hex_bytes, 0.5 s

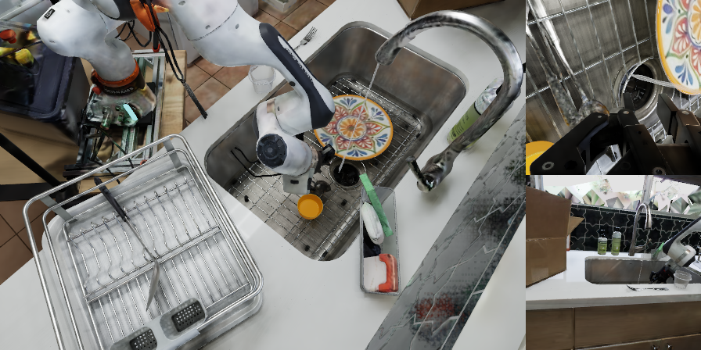R 173 873 479, 46 82 35, 71 -57 41, 30. Camera 976, 0 89 46, 100 0 0

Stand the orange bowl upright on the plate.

6A3616676A046C2A318C1
